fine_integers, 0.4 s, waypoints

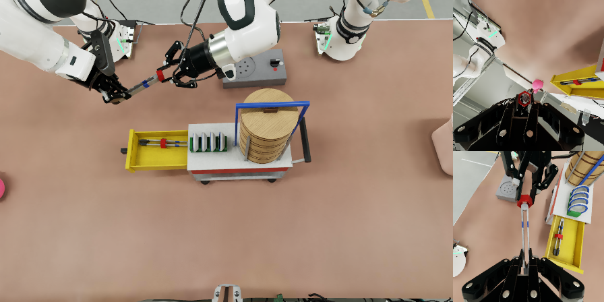R 397 -296 285, -13 36 -92, 94 34 0, 16. L 354 -174 318, 8 -91 -42, 81 30 -51, 32. Camera 829 27 933, -35 -2 -94, 0 100 -2
39654,-29635,28533,-16097,-22994,-3231,1619,35375,-17407,31789,9793,20392,-12512,3202

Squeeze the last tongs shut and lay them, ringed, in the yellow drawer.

39455,-29265,28156,-16092,-22935,-3175,1,35348,-17420,31785,9790,20398,-12500,36
